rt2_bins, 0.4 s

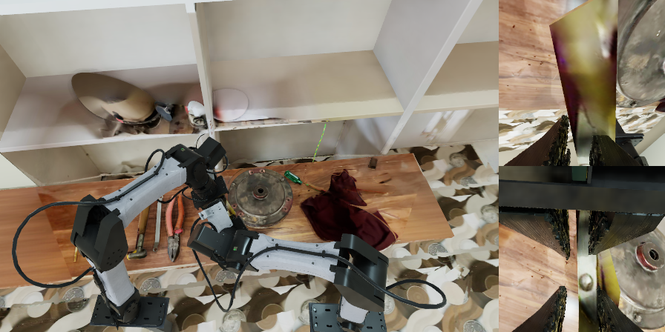R 228 36 140, 77 12 -63, 40 -86 33, 26. L 273 58 132, -8 -35 -93, 40 -87 29, 19. Camera -128 -43 963, 55 2 -83, 4 -100 -1

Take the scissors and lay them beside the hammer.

0 128 129 128 127 128 129 110 129 128 128 127 127 128 255
